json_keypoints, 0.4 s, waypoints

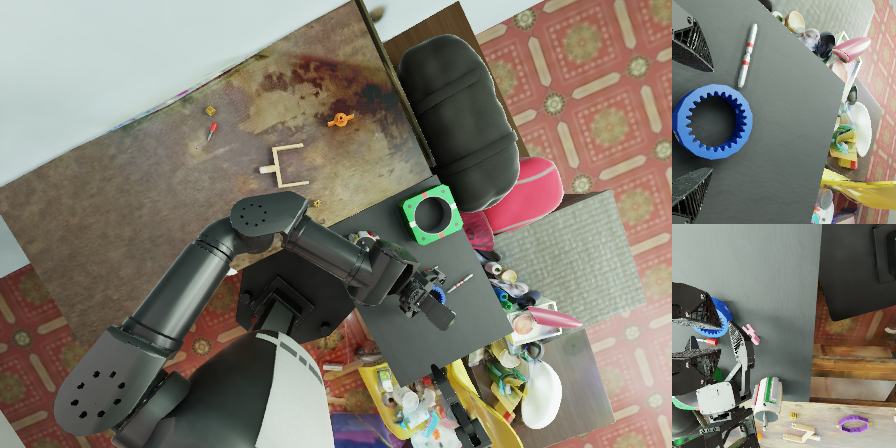R 257 -293 181, 21 61 -76, 25 72 64, 18. L 375 -234 30, 4 -71 -70, -100 -5 0, 92. Camera 416 173 819, -8 -7 -99, 66 -75 0
{"right": {"points": [232.4, -366.5, 272.5, 252.8, -307.0, 168.6, 262.1, -279.8, 192.9]}, "left": {"points": [370.4, -148.8, 114.7, 319.2, -237.0, 30.1, 431.4, -230.9, 30.5]}}

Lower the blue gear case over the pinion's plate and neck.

{"right": {"points": [232.7, -366.7, 272.5, 252.8, -307.0, 168.6, 262.1, -279.8, 192.9]}, "left": {"points": [369.6, -160.8, 102.0, 317.6, -248.5, 17.4, 429.8, -243.0, 17.2]}}
